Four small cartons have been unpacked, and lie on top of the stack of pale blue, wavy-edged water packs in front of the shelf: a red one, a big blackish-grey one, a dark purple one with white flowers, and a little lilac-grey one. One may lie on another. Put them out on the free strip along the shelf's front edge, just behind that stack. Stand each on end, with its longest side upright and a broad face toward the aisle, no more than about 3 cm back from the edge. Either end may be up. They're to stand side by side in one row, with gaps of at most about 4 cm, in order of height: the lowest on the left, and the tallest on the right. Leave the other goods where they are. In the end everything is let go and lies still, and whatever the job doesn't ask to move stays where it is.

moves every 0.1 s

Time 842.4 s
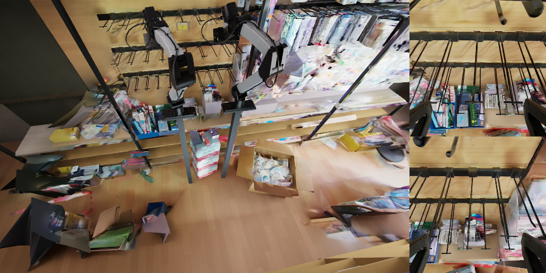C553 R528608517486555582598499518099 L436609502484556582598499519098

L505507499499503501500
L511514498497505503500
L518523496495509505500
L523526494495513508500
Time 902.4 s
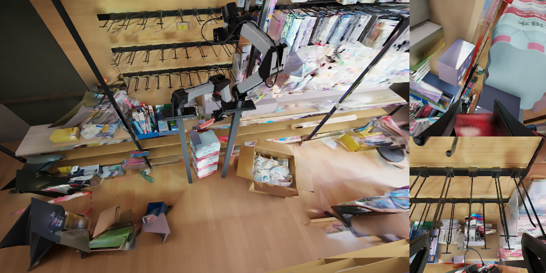C553 R528608516486555582598499518099 L519770498456589513547536420034

L536478532527485489500
L535477531527485489500
L532478529527484489500
L530480528527484489500
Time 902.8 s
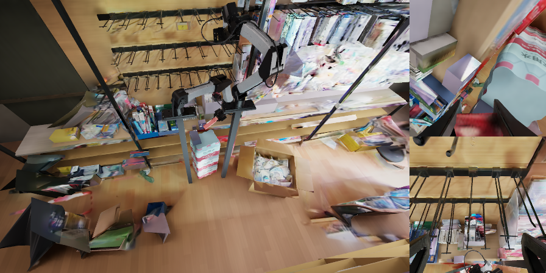C553 R528608516486555582598499518099 L525769502460588526562547437034

L526482527527484489500
L523484526527484488500
L517489523527484489500
L509493518526484490500
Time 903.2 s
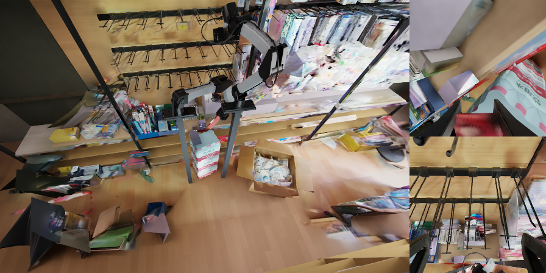C553 R528608516486555582598499518099 L531768508466585541576550459034

L506494517525485490500
L503496516524486490500
L498498514523487490500
L494501512521487491500
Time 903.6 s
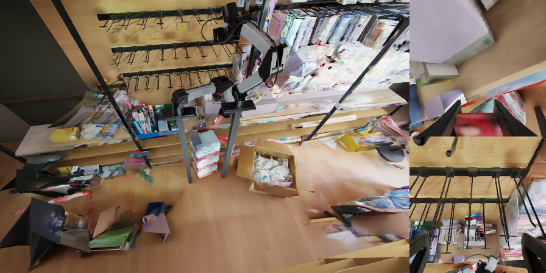C553 R528608516486555582598499518099 L538766515474578556589542482034

L491503510520488491500
L491503510520488490500
L491504509519489489500
L491504508518489489500
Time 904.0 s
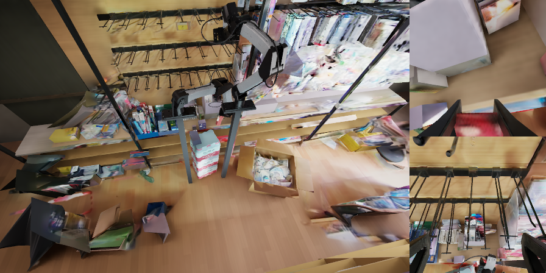C553 R528608516486555582598499518099 L540767519480571567596529498034

L489507506516490489500
L488509505515490488500
L489510504513491489500
L490510503511492490500
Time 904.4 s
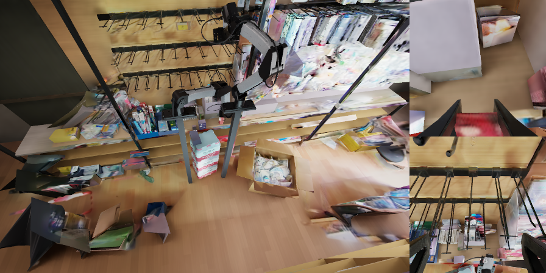C553 R528608516486555582598499518099 L542768522487564576599509510034

L491512503508493494500
L493511503506495496500
L496508505506496497500
L497506505506497498500
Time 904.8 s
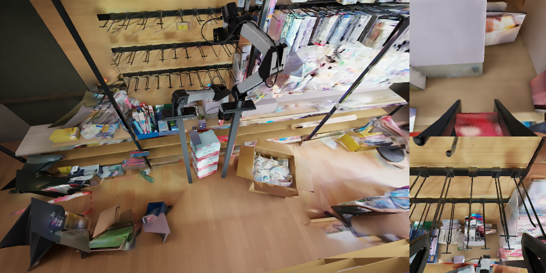C553 R528608516486555582598499518099 L540774522488561578599502514034

L498503505505497499500
L497503504504497500500
L497504505504497501500
L496505504504498501500
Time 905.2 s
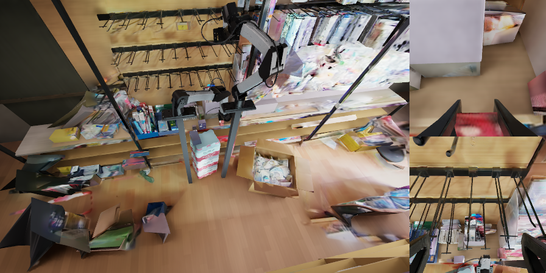C553 R528608516486555582598499518099 L541776522489561579599499515034

L495504503504498502500
L494502502503498503500
L495498503503498502500
L496498503503498502500
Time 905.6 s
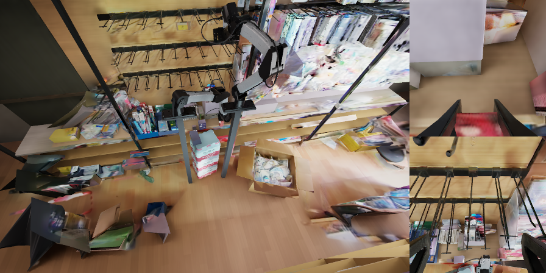C553 R528608516486555582598499518099 L541777522488561579599500515034

L495498503503498502500
L496498503503498502500
L496498502503498502500
L497499501
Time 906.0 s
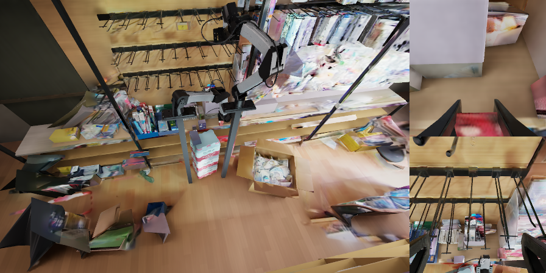C553 R528608516486555582598499518099 L540777523487559580599500516034

L497499501
hold
hold
hold
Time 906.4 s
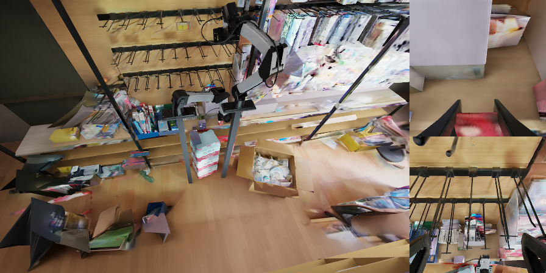C553 R528608516486555582598499518099 L539776523486558580599501517034

hold
L500501500500501500540
L501501500500501500540
L500501500499501500537
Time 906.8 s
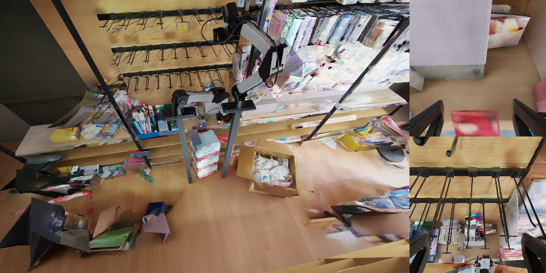C553 R528608516486555582598499518099 L539776523486558580599501517073

L500501499499500500517
L501501499499501500508
hold
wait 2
L504493501500501499500
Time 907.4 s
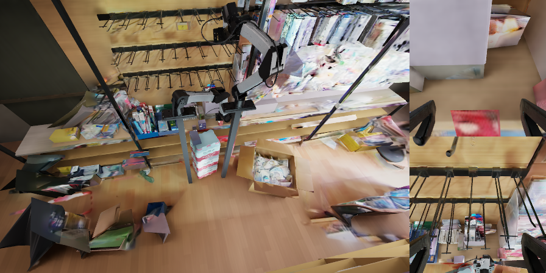C553 R528608516486555582598499518099 L539776523486558580599501517090

L508486504501500498500
L507474501
L510460502
L516452503501503499500
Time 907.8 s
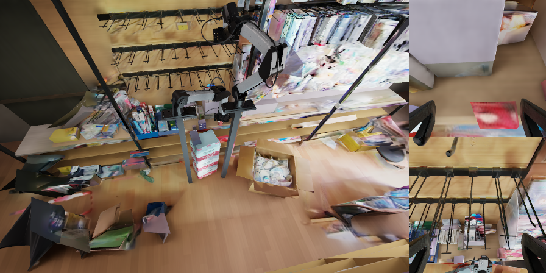C553 R528608516486555582598499518099 L536775520484559579598505517090

L522451504501506500500
L521459500500509504500
L517470496498512507500
L513477494497513510500
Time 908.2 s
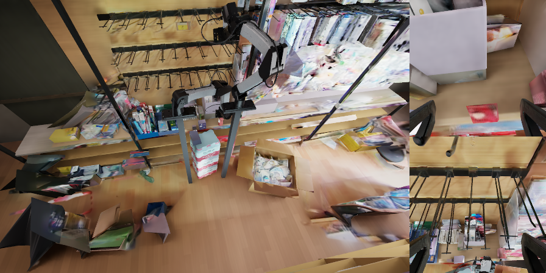C553 R528608516486555582598499518099 L538765520487559580599510509090

L511480494497514511500
L513479495497515511500
L514479496497515510500
L514479496497515510500
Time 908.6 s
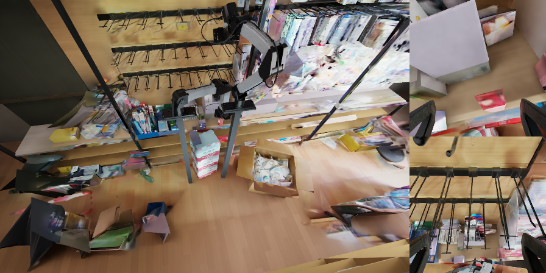C553 R528608516486555582598499518099 L537764516489562578597523495090

L513480496497515510500
L512482495496516511500
L511483495496516511500
L510484495496517511500
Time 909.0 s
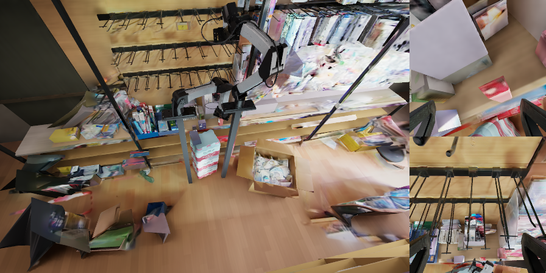C553 R528608516486555582598499518099 L536763513492564576592535480090

L510485495496517511500
L508486494496518512500
L507487494496519513500
L505488493496520514500
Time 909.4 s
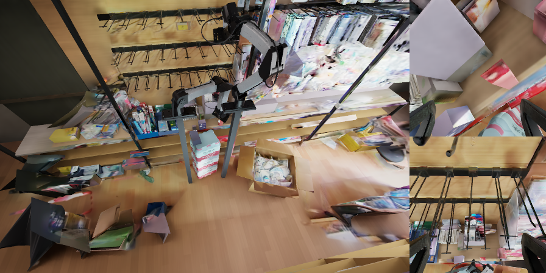C553 R528608516486555582598499518099 L533764510494567574583545466090

L503488492495521514500
L501489492495522515507
L500490493495522515507
L499491493495522515500
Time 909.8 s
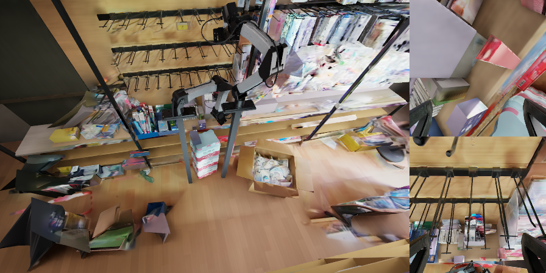C553 R528608516486555582598499518099 L529765505497572569562556445097

L497492493495523515500
L495493493495523515500
L493494493495522516500
L490495493495522516500
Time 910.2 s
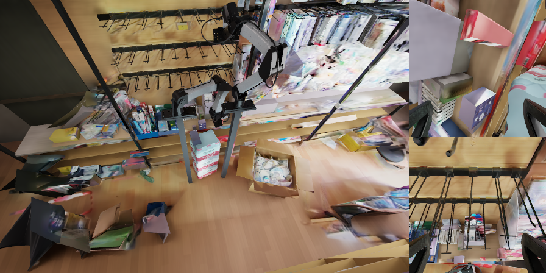C553 R528608516486555582598499518099 L523767500499576565537561430097

L488496492495521515500
L485498490494521515500
L482501488494521516500
L480502487494522516500
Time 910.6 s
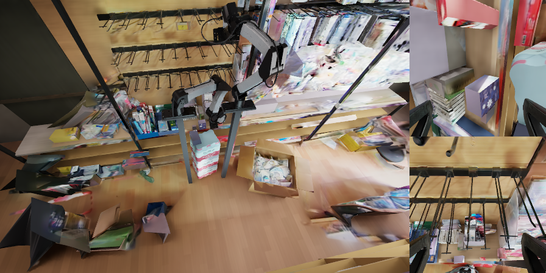C553 R528608516486555582598499518099 L517767496499579561512561421097

L478504485494522517500
L475505483493522518500
L474506481493522518500
L474505480492523518500
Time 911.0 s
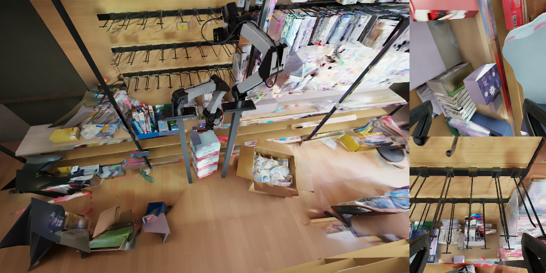C553 R528608516486555582598499518099 L511768492499582558484557419097

L474505479492523518500
L476504479492523517500
L475504477492523516500
L475504476491523516500
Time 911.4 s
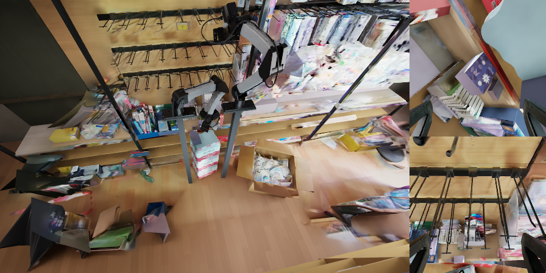C553 R528608516486555582598499518099 L505769487498584554461549422097

L474504475491523516500
L475504475490523516500
L475504474490523515500
L476504472489524515500
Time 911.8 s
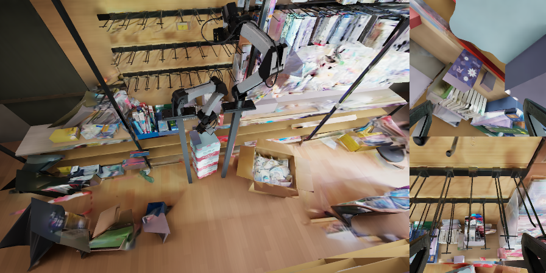C553 R528608516486555582598499518099 L497770480495588548435533432097

L475504470488524514500
L475504468487524514500
L476504467486524513500
L476504466486523512500
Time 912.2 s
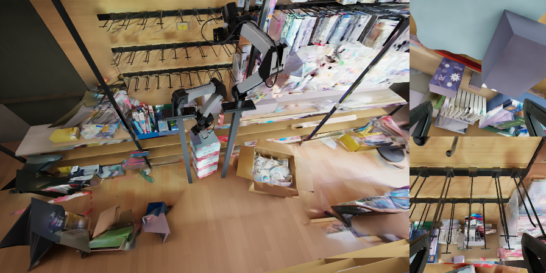C553 R528608516486555582598499518099 L489771472491591540417516446097

L477504467486522511500
L484503474489516507500
L487503476490514506500
L489503478490512505500
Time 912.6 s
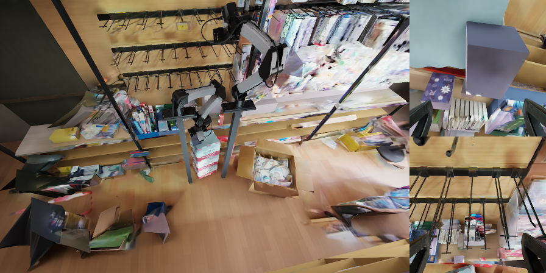C553 R528608516486555582598499518099 L484773466489594533409504459097

L488503479491510504500
L491506483492508503500
L494507486493506502500
L499508490494505500500
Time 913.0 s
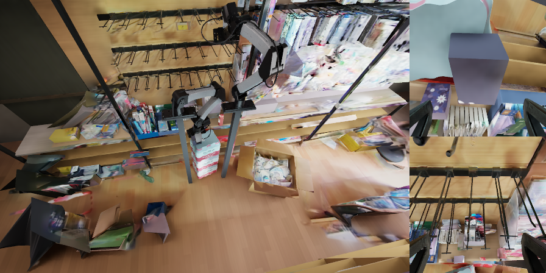C553 R528608516486555582598499518099 L482775463488595529406499465097

L503509493496504499500
L502509494496503499500
L501509494497502500500
L501509495497502500500
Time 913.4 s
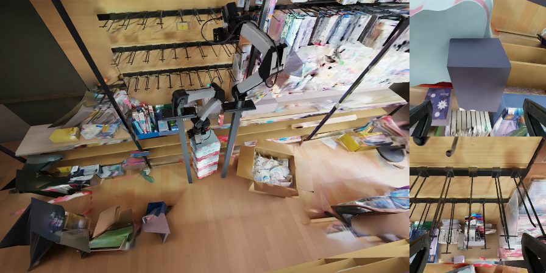C553 R528608516486555582598499518099 L482778463489595529406500467097

L502506495497501499500
L501503495497501500500
L500501494497501500500
L501501495497501500500
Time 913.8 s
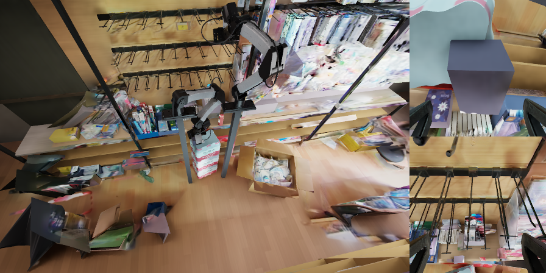C553 R528608516486555582598499518099 L482778463490595529406500467097

L501500495497501499500
L501500495497501499500
L500500495
L499500496
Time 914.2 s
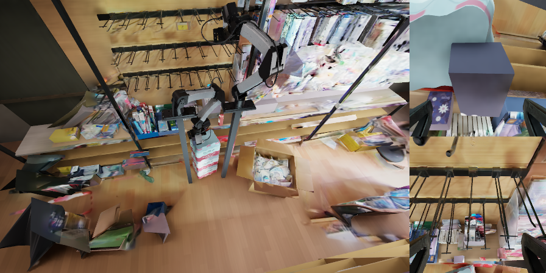C553 R528608516486555582598499518099 L483779462490596527405500468097

L499499497
L498499498
L498499499
L497499499
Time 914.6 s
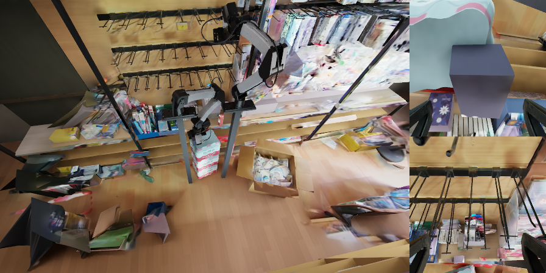C553 R528608516486555582598499518099 L483779462491596527405500468097

L497499499
L497499499
L498499499
hold
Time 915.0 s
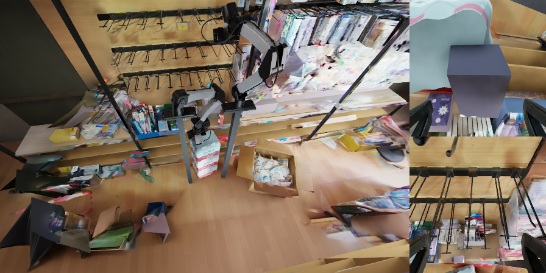C553 R528608516486555582598499518099 L482779461490596526405499468097

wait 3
L500506500
L500512499
L502519500
L505523502
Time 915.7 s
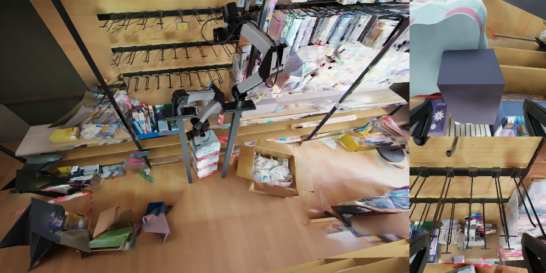C553 R528608516486555582598499518099 L481781460489596525405498469097

L507523504
L507521504
L507517503
L507514503
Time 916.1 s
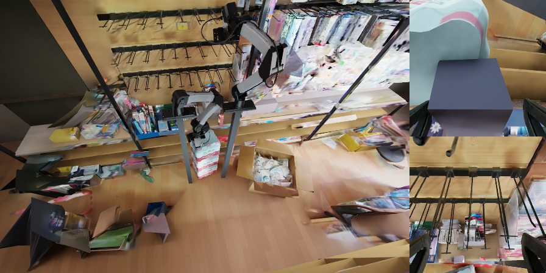C553 R528608516486555582598499518099 L481788460489596526405498469097

L507511504
L506508504
L506506504501499499493
L506504504501499499493
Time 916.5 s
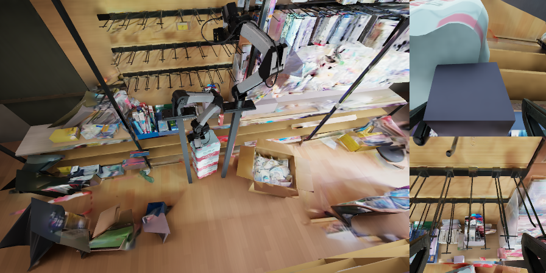C553 R528608516486555582598499518099 L481790460489596525405497469092

L507504505502499498486
L508503505502499498486
L507503504502499498486
L505502503501499499486
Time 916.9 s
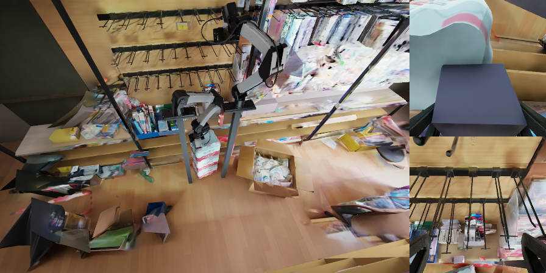C553 R528608516486555582598499518099 L482790460490596526405498469074

L503502502501499499486
L502501502501500499486
L502501502501500499486
L501501501500500500493
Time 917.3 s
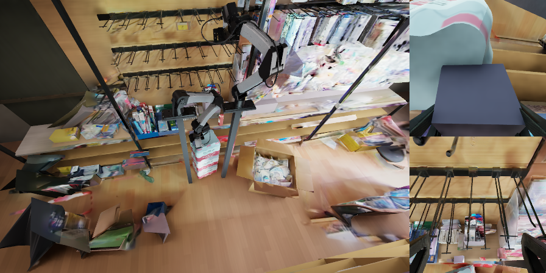C553 R528608516486555582598499518099 L482790460490596526405498469071

L501501501500500500493
L505493503501500499493
L509486506
L509468509503497497490
L507451512504495496490
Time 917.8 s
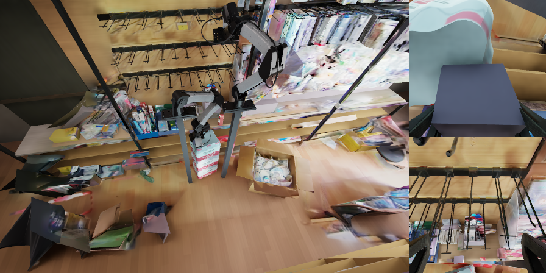C553 R528608516486555582598499518099 L483786460491596526405500468071

L506445518506488493490
L503448524508483492490
L501454526508479490490
L500458526508478490490
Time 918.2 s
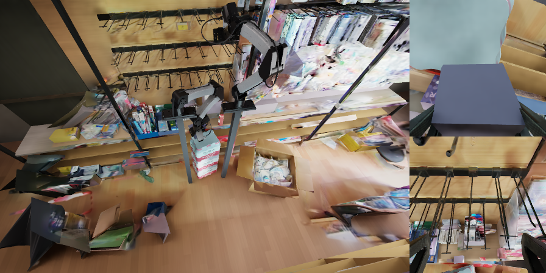C553 R528608516486555582598499518099 L484771466496595532413512453071

L501462526508478489490
L502464527508478488490
L504466528507478486490
L505467528506478485490
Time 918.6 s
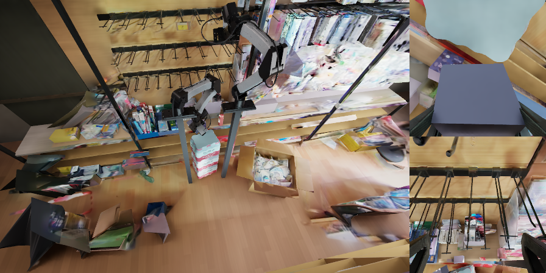C553 R528608516486555582598499518099 L485762474501592538428527436071

L507468528505479484490
L509469528505480483490
L510469529505481481490
L511469529505481481490
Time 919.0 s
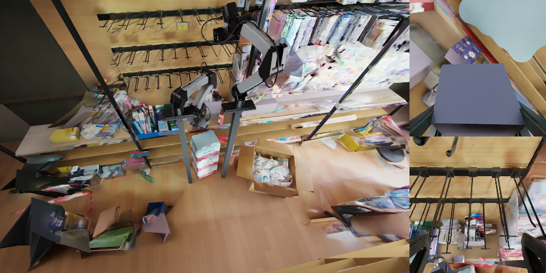C553 R528608516486555582598499518099 L487756481507590544447540425071

L511469529505481481490
L513468531505481480490
L513466532505481479490
L513464531506480479490
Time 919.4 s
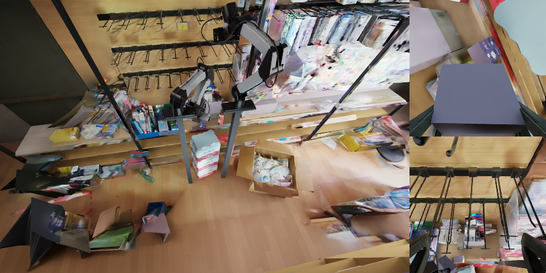C553 R528608516486555582598499518099 L490749490513586549471551419071

L514463530506480480490
L514463528506479480490
L513461527506478480490
L511461524506477481490
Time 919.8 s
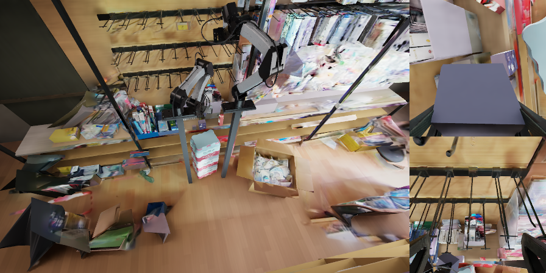C553 R528608516486555582598499518099 L495740498519580558502558419071

L511460521507477482490
L509460519507475483490
L508461515508475484490
L506461514509474484490
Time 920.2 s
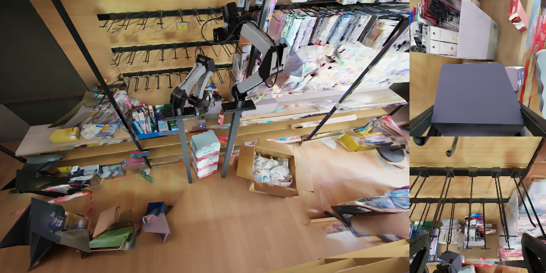C553 R528608516486555582598499518099 L499732502519574564525560424071

L504463512510474485490
L502463510510473485490
L501464509511473485490
L500464509512473484490
